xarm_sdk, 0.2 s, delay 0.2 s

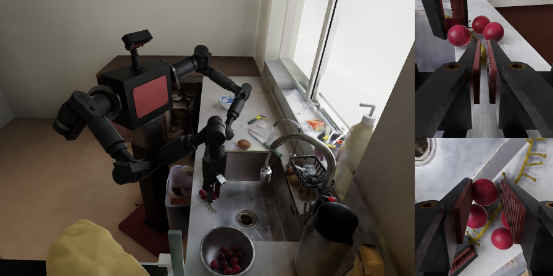R 538 -205 22, 0 0 -100, -26 -97 0, 28. L 472 -157 16, 36 -89 -28, -93 -37 0, 5. Camera 929 -826 824, -46 68 -57, 83 56 0
right.set_servo_cartesian([538.4, -204.7, 21.8, 179.7, 0.2, -15.2])
right.set_gripper_position(274)
left.set_servo_cartesian([472.4, -156.8, 15.9, 179.7, -73.7, -67.7])
left.set_gripper_position(54)

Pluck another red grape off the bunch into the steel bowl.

right.set_servo_cartesian([541.6, -197.0, 20.8, 179.8, 0.1, -15.1])
right.set_gripper_position(196)
left.set_servo_cartesian([472.3, -156.9, 15.9, 180.0, -73.8, -68.2])
left.set_gripper_position(0)
